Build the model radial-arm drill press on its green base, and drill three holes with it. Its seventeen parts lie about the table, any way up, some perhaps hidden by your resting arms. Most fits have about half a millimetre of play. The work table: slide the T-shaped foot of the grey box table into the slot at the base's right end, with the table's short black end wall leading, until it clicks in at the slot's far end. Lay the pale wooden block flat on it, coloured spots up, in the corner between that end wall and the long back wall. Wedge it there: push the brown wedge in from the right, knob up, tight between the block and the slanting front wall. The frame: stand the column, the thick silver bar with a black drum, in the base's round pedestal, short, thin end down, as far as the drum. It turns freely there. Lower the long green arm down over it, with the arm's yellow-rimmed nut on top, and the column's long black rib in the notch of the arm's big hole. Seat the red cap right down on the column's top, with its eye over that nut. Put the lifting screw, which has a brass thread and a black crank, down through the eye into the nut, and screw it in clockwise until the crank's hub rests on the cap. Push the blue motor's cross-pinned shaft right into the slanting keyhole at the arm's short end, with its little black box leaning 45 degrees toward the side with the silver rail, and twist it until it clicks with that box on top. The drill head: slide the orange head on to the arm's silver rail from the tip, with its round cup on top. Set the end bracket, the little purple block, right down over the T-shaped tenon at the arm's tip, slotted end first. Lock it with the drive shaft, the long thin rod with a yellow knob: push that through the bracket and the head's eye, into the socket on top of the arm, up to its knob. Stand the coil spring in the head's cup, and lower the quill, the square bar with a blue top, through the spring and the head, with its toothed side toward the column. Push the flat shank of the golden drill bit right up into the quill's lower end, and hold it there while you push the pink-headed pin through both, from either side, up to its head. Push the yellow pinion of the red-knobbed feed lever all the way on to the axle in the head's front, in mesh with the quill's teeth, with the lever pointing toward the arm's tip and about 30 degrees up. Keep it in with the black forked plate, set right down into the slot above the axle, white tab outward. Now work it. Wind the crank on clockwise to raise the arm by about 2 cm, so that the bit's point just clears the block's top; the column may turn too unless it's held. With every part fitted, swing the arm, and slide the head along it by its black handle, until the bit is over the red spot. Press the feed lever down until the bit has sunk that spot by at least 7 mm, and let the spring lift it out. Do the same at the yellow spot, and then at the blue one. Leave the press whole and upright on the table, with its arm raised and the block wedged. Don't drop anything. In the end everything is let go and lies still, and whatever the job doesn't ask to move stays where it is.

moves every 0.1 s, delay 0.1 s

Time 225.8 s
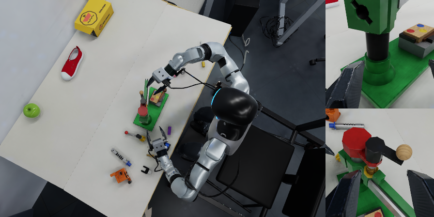C577 R492725324433548444432489572040e559712365 L491764288464514592593496537058e525726221

R520502493506488508500 L535493480496488496500
R518502494505490507500 L532494482497489496500
R520502493506488508500 L532497481495487496500
R524503492507487509500 L533501478494485495500
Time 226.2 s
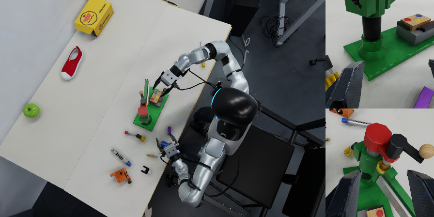C577 R498725322437547438424479562040e564713367 L501763280450522584585495552058e528718219

R518503495506490507500 L526502485496490496500
R519502493506489508500 L523504485496489495500
R522502492506488508500 L523508481494486494500
R517503496505491506500 L526514478491483491500
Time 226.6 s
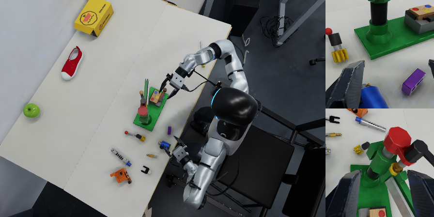C577 R506726320442546433419468549040e569713369 L508764273438530572575495566058e530717218

R508502497503495504500 L524516480491482492500
L518520482491481492500
R500503502 L515521485492483492500
R499503503 L511517489493489493500
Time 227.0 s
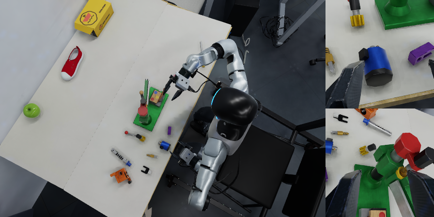C577 R508725319444545431418464543040e571714370 L513770267426540554558497582058e534721216

R499503503 L507516492494492494500
R499502502 L503516494495493494500e510509497
L502516496496493494500e510510497
L502513497497495495500
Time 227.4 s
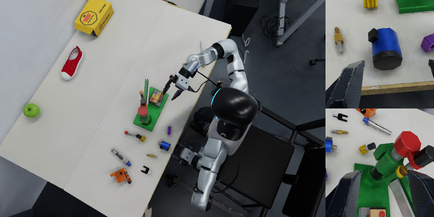C577 R508726319444545431418464544040e572714370 L514775264423546544549500587058e537725215

L502510498498496496500
L503510498498496496500
L503511497497496496500
L503511497497496496500
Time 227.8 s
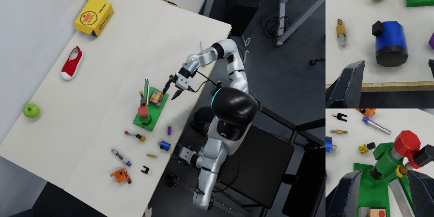C577 R508726319443545431418464544040e572714370 L513777265422548540545500589058e539728215

L504508497497498496500
L505505498498499497500
L506503498
L506502499
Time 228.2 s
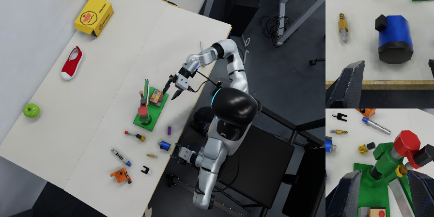C577 R508726319443545431418464544040e572714370 L512779264422550537543502590058e539729215

L506502500
L506502500
L505501500
L504501500
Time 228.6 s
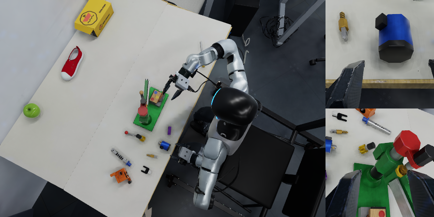C577 R508726319443545431418464544040e572714370 L513779264422551537543501590058e539729215

L502501500
hold
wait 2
L498501501501500502500
L495502502502500504500
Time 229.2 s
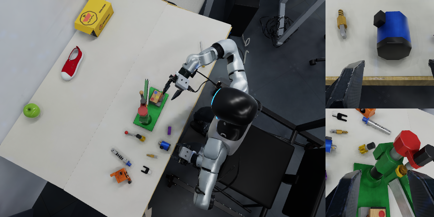C577 R508726319443545431418464544040e572714370 L513779264422551537543501590058e540730215

L492503503503500505500
L491503503503501506500
L491502503503501506500
L491502503503501507500
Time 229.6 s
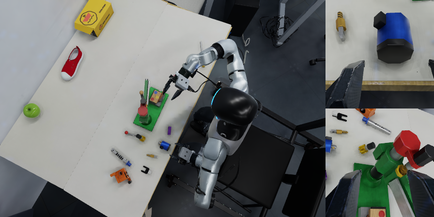C577 R508726319443545431418464544040e572714370 L511781265420546538543501590058e541732215

L491501504503500506500
L493501503503500505500
L492500502502500505500
L492501502503500506500
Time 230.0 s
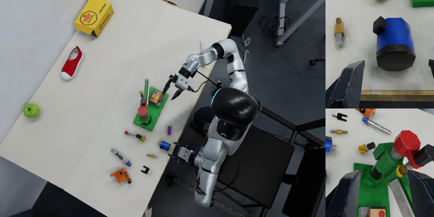C577 R508726319443545431418464544040e572714370 L509782266417540539543500590058e542735216

L490501504503501506500
L490502504503501506500
L490501503503501507500
L491502503503500507500
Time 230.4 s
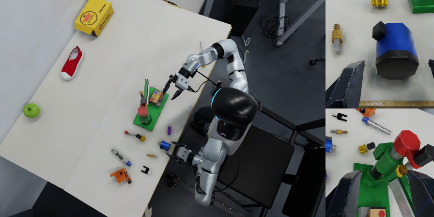C577 R508726319443545431418464544040e572714370 L507783267415533541544500590058e542739217

L490501503503500507500
L492500502502500505500
L492500502501500503500
L491500503
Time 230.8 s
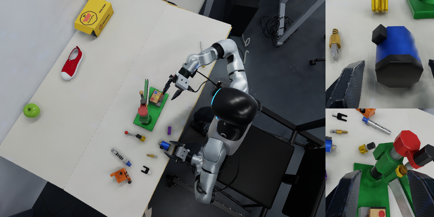C577 R508726319443545431418464544040e572714370 L505784268414528542544500590058e543741218

L490501503
L491502502
L491502502
L490502503
